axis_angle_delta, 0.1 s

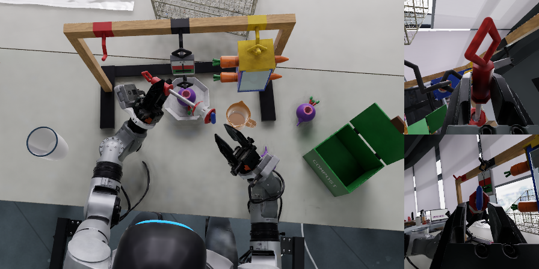R 284 -67 170, 51 65 56, 83 -54 -13, 24. L 383 67 165, 64 -48 60, -43 43 80, 18. Camera 86 -43 927, 24 2 -97, 10 -100 0

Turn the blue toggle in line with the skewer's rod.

right position: 0.0 0.0 0.0; rotation: 0.07 -0.13 0.99 0.1; gripper: 2.4
left position: 0.0 0.0 0.5; rotation: -0.49 -0.72 -0.48 0.7; gripper: 0.1
